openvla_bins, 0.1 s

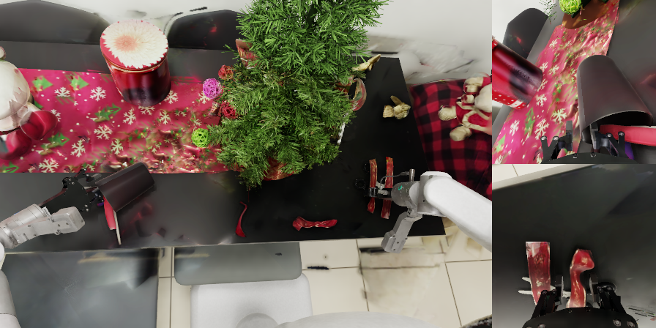R 367 87 928, -9 10 99, -98 -16 -8, 34. L -358 46 786, 55 -47 69, 33 88 34, 22. Camera 861, 13 -35 -93

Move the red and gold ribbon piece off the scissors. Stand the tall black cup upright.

128 127 127 129 127 128 119 127 128 128 127 128 128 78
